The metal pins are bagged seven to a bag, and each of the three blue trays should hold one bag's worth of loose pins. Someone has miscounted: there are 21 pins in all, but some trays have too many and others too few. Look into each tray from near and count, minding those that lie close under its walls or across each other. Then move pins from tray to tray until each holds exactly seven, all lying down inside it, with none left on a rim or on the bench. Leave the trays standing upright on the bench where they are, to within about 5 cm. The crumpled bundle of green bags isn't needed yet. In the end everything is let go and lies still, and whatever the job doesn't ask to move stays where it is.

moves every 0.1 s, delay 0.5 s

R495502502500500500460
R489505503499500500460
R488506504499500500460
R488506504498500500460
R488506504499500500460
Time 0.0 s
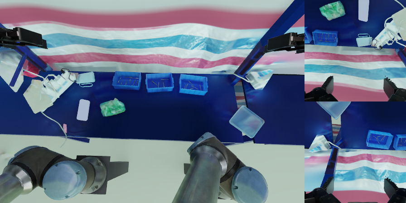C569 R590591327499588548400498502088 L411587333502587549400501502088

R485507504498500500464
R486508504499500500480
R486507505
R490506504
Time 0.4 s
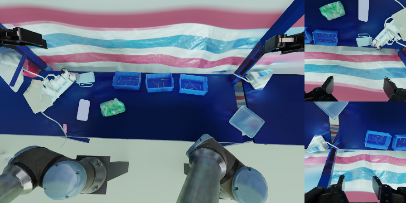C569 R587592328499588547400498502049 L411587333502587549400501502088

R489505504499499500500
R488506503498499500500
R485508504
R486508504
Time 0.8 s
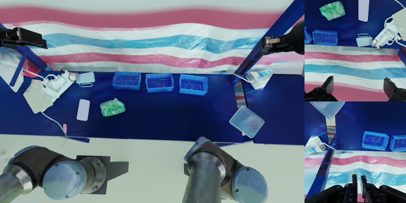C569 R582595330499589546400498502009 L411587333502587549400501502088

R486508505498500500500
R486508505
R486507505
R491504503
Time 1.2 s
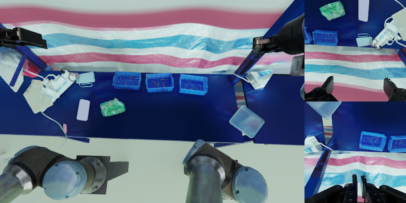C569 R578597331499589545400498501009 L411587333502587549400501502088

R491505503499500500500
R490506503
R486508505498500500500
R486508505
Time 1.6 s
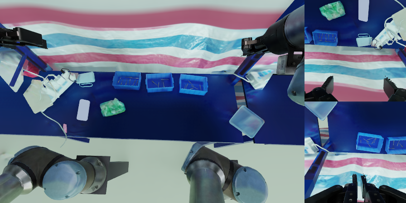C569 R573600333499590543400498501009 L411587333502587549400501502088

R485509505
R486507504499500500500
R486508504
R491505503
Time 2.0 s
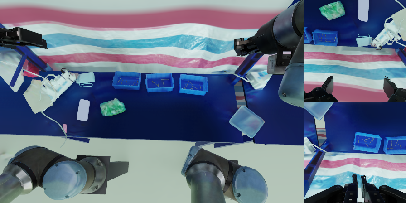C569 R569601334499591542400498501009 L411587333502587549400501502088

R490505504499499500500
R489507503
R485509505498500500500
R486507505
